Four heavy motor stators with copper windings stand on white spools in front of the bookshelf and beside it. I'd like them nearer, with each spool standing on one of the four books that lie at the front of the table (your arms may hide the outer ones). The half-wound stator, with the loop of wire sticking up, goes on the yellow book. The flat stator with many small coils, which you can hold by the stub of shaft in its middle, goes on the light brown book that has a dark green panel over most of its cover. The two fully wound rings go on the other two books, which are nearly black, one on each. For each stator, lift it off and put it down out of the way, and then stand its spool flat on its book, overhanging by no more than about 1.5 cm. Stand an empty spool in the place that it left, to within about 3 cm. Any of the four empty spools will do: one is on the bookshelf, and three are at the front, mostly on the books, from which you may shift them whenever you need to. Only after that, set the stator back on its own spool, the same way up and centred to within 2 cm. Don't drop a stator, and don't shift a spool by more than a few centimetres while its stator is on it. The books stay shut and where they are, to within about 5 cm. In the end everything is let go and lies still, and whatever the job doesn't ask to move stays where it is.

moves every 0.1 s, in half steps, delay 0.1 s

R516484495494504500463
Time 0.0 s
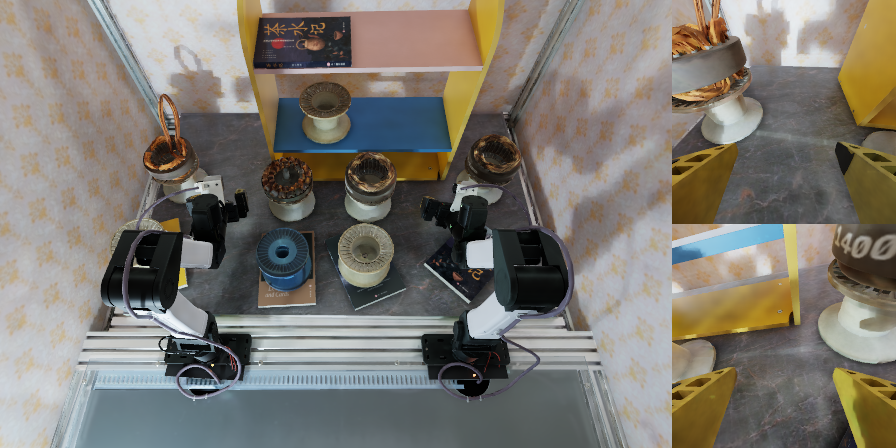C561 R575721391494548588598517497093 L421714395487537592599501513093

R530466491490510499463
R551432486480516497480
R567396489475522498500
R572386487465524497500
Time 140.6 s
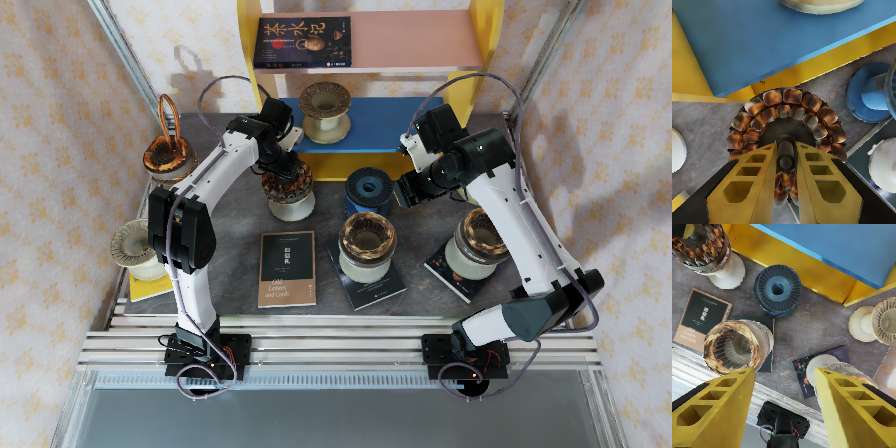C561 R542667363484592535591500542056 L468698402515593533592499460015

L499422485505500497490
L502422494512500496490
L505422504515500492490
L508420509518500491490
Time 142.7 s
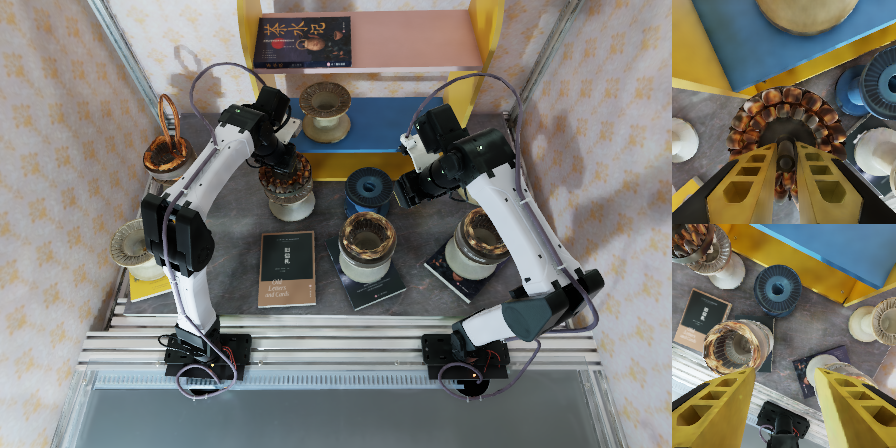C561 R542667363484592535591500542056 L468688399516592534592499460015

L501506503
L499506502
L499506502
L502506501
L502506501
L492506487
L480504472500498500490
L459506452500494500490
L438504433497490501490
L416496431497486501490
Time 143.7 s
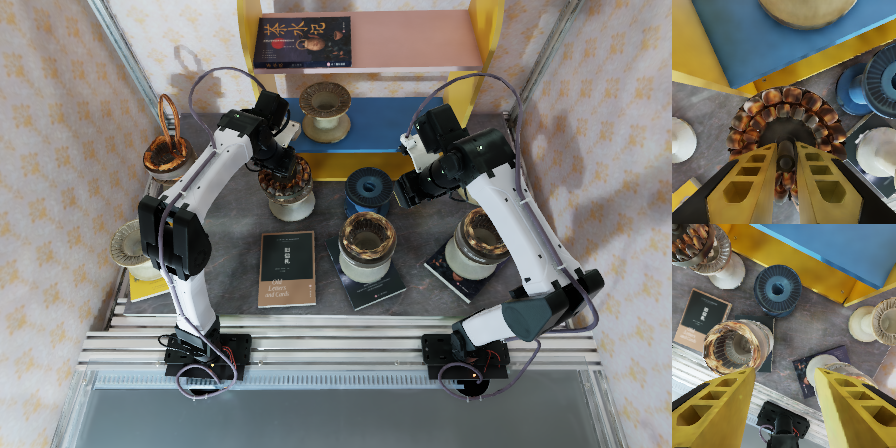C561 R542667363484592535591500542056 L466690395516593534592499461015

L404492442500480500490
L410496455500480500490
L412508462499478502490
L415520465497478501490
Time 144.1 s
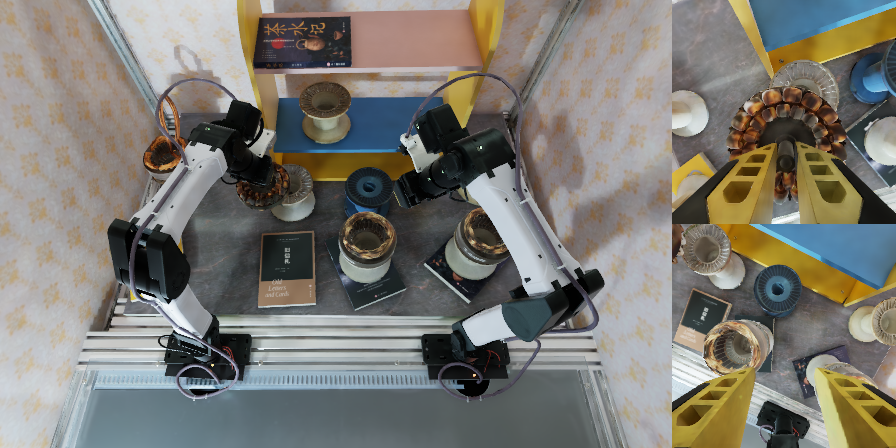C561 R542667363484592535591500542056 L452687388513592538596498470015

L420526469496480501490
L415534469496478501490
L415538469496476501490
L427552473497478501490
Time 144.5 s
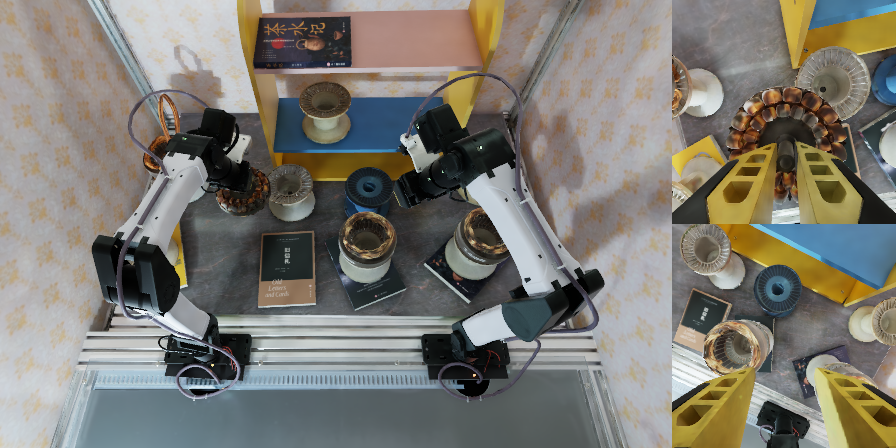C561 R542667363484592535591500542056 L439689385508592539598498483015

L436562476497482501490
L451580488497486501490
L460592495498488499490
L470578500500492500490
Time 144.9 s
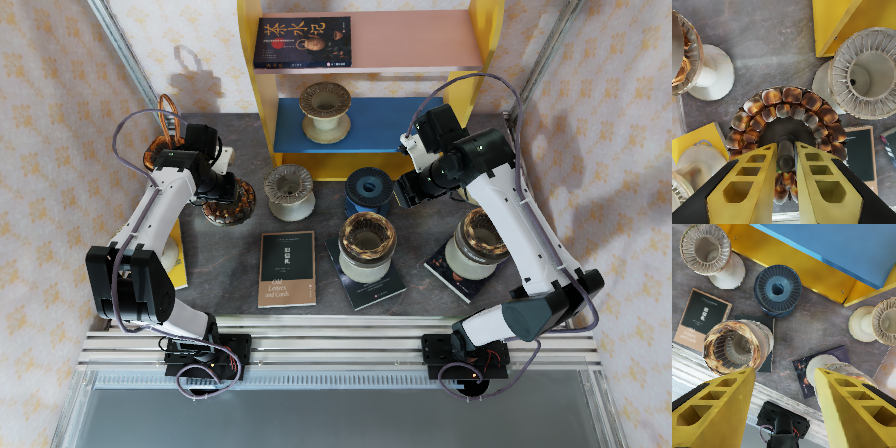C561 R542667363484592535591500542056 L430699382505593538600498492015

L478578503500494500490
L483574507
L487576508502496501490
L487578502
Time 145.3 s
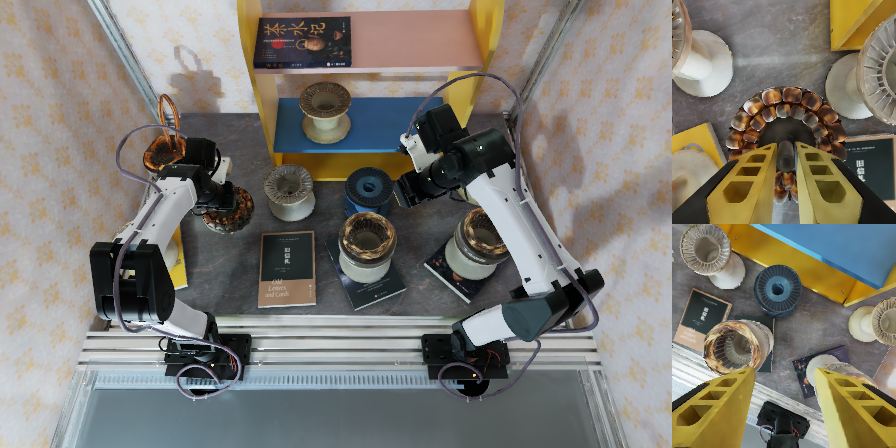C561 R542667363484592535591500542056 L428706383504591540600498494015

L489576496493498502490
L491574495491498501490
L491568495491498501490
L491568495491498501490
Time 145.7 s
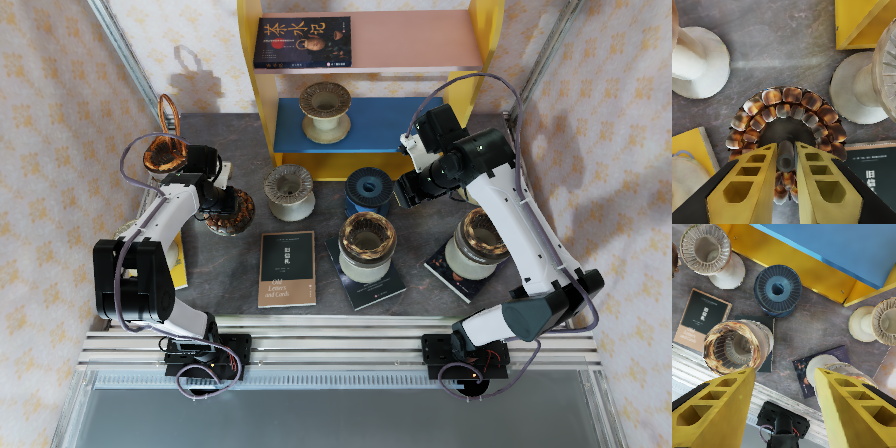C561 R542667363484592535591500542056 L428711384504591542600498494015

L491568490489498501490
L491568489489498501490
L489570488489498501490
L490570486487498500490
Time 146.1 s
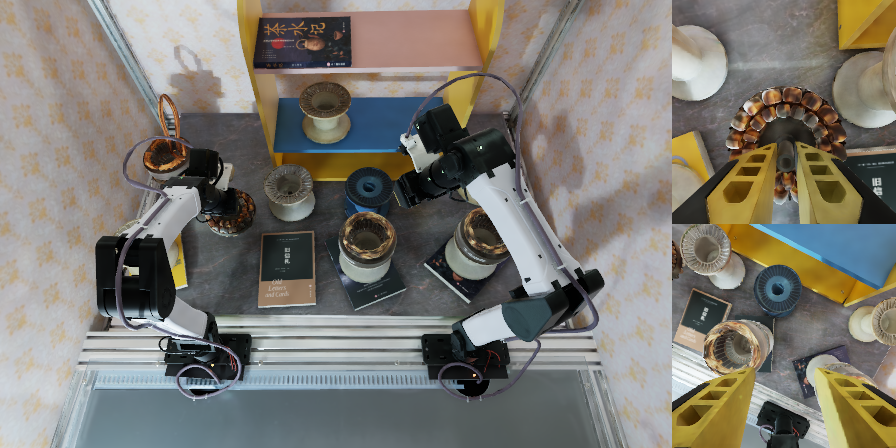C561 R542667363484592535591500542056 L428713385504590543600498495015

L492564487487498502490
L492558487489498502490
L492552485489498501490
L492552485489498501490
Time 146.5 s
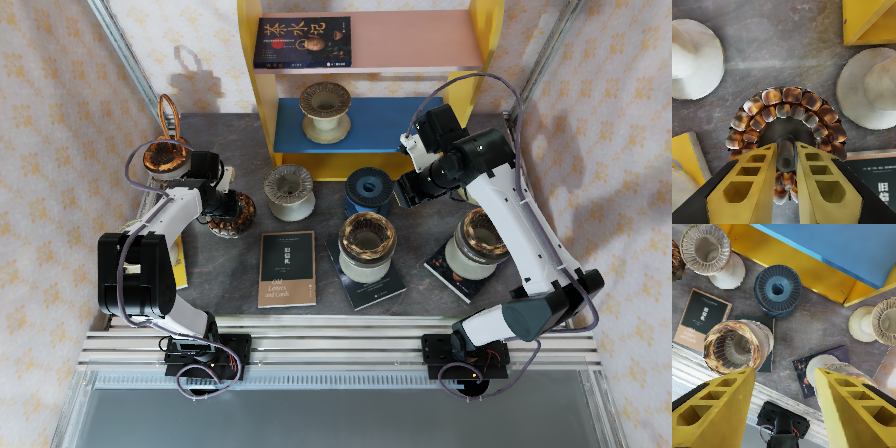C561 R542667363484592535591500542056 L428715385504590543600498495015

L493550483487498500490
L493550483487498502490
L493546483487498502490
L494532485489500501490
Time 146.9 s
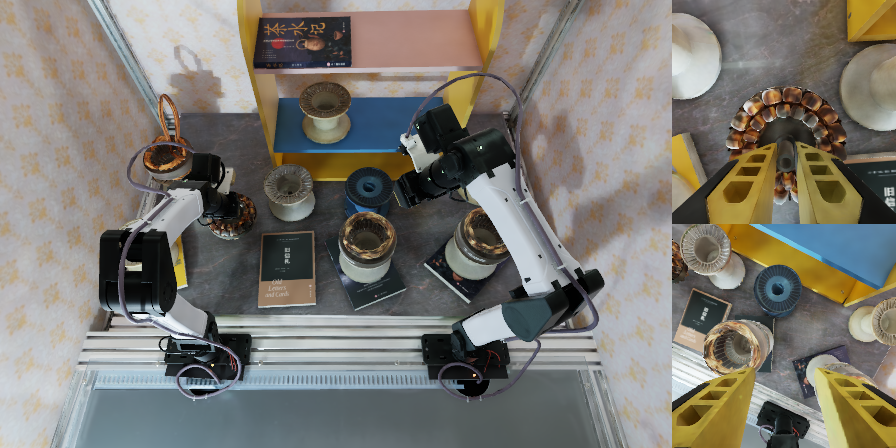C561 R542667363484592535591500542056 L427720384504592540600498495015

L495514490
hold
L500496500
L503496499
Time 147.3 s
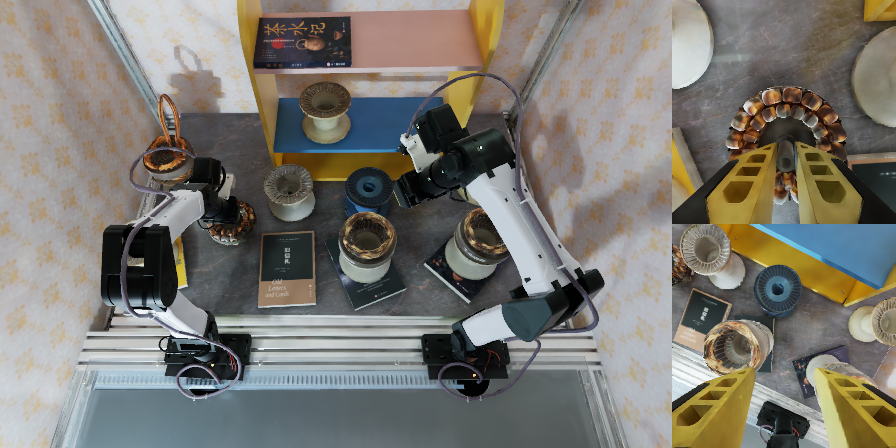C561 R542667363484592535591500542056 L427722383503592538600498496015

L503496499
hold
hold
hold
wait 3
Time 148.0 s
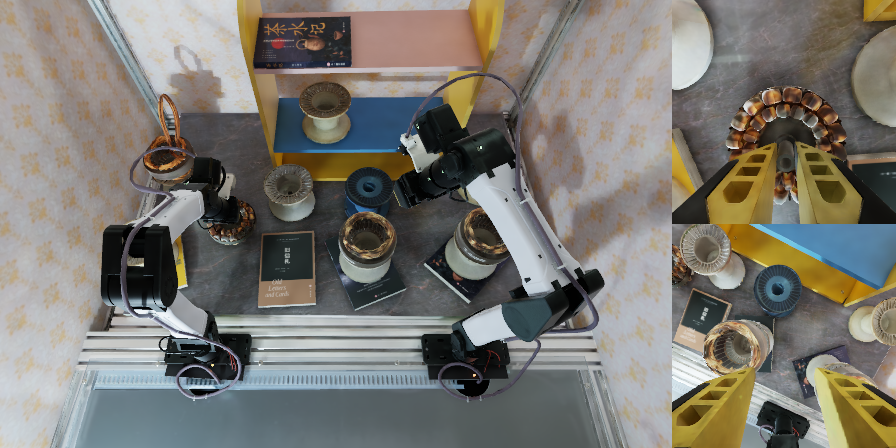C561 R542667363484592535591500542056 L427722383503592538600499495015

L501510498
L501524498
L501524498
L501524498
L501520498500500500524
L500518500500500500524
L501520496498500499520
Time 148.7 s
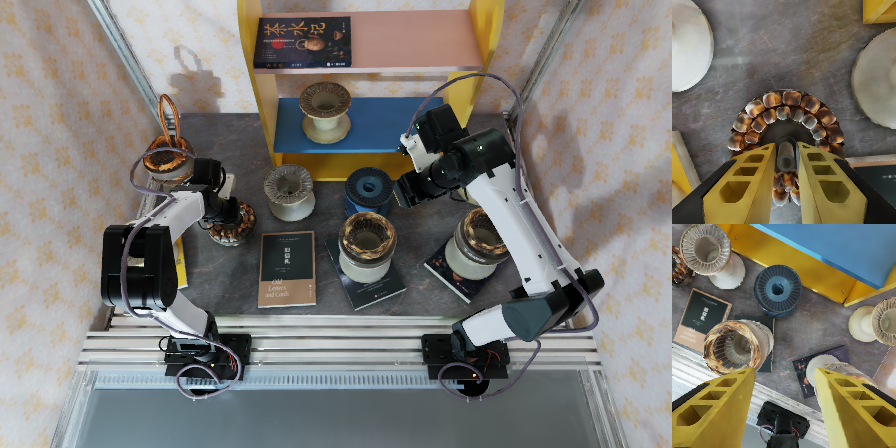C561 R542667363484592535591500542056 L427720387503589546600499495037

L499540466483498501500
L498552451474498502500
L498554449472498501500
L499530447472500501500
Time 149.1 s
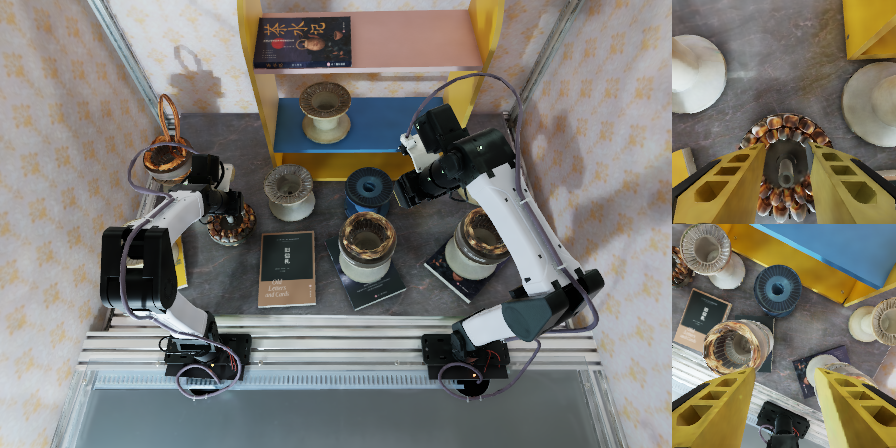C561 R542667363484592535591500542056 L427718389504587549600499495038

L498506444475498500500
L498470442483498501528
L500434445494500500528
L506414458506502500515
